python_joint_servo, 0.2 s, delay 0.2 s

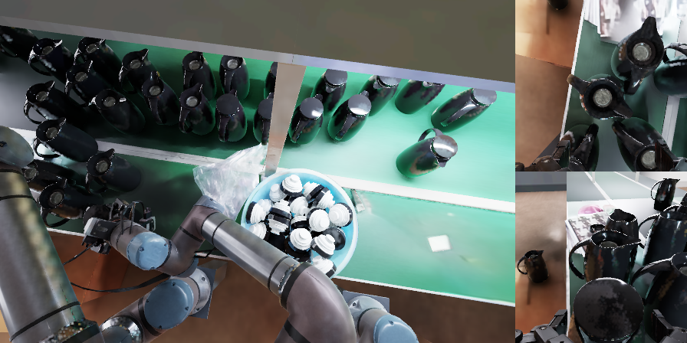R joints 156 -50 83 -175 -81 173, 188 562 203, 16 77 -62, 98 -20 0, 88. L joints 132 -95 95 -90 -90 123, 248 707 334, 0 0 -100, 99 16 0, 87. Camera 199 93 1001, 25 4 -97, 15 -99 0
right.servo_j([2.723, -0.870, 1.450, -3.055, -1.409, 3.023])
right.gripper.move(0.088)
left.servo_j([2.302, -1.665, 1.666, -1.578, -1.567, 2.151])
left.gripper.move(0.087)

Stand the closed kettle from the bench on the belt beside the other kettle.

right.servo_j([2.731, -0.828, 1.370, -3.018, -1.416, 3.027])
right.gripper.move(0.087)
left.gripper.move(0.088)
